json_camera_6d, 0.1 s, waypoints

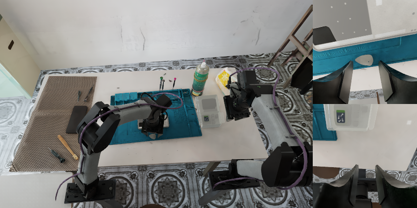R 333 62 853, -3 26 96, 99 -10 5, 33. L -17 151 963, 4 41 91, 99 10 -8, 49. Camera 906, -1 -56 -83
{"right": {"position": [0.333, 0.062, 0.853], "rotation": [-0.108, -0.960, 0.258, 0.994, -0.098, 0.053], "gripper": 0.033}, "left": {"position": [-0.017, 0.151, 0.963], "rotation": [0.120, -0.906, 0.406, 0.992, 0.095, -0.081], "gripper": 0.049}}

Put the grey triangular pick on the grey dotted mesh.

{"right": {"position": [0.333, 0.063, 0.852], "rotation": [-0.106, -0.960, 0.258, 0.994, -0.096, 0.051], "gripper": 0.033}, "left": {"position": [-0.019, 0.153, 0.971], "rotation": [0.109, -0.900, 0.422, 0.994, 0.087, -0.072], "gripper": 0.050}}
